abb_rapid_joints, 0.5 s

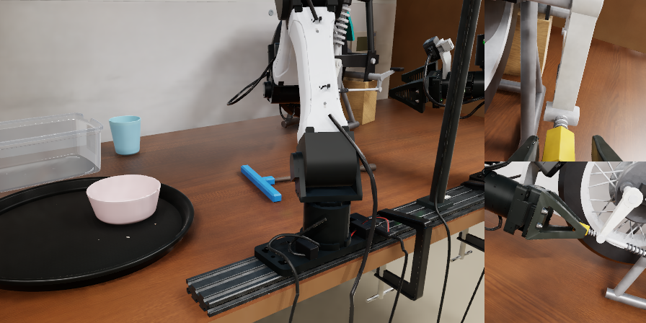R joints 1 1 0 -3 -23 -14, 232 -179 175, 91 40 -8, 41 -89 21, 95. L joints -29 125 69 44 46 -3, 415 -123 141, 24 -96 -14, -94 -26 20, 30. Camera -407 649 329, 80 -51 -31, -54 -84 -1
T_ROB_R: MoveAbsJ [1.5,1.3,0.0,-3.0,-22.6,-13.9], vmax, fine, tool0;
T_ROB_R: g_MoveTo 94.6;
T_ROB_L: MoveAbsJ [-29.1,124.5,68.9,43.8,46.3,-2.7], vmax, fine, tool0;
T_ROB_L: g_MoveTo 30.2;

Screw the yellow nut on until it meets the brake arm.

T_ROB_L: MoveAbsJ [-29.1,124.8,68.6,45.0,46.0,35.2], vmax, fine, tool0;
T_ROB_L: g_MoveTo 7.0;
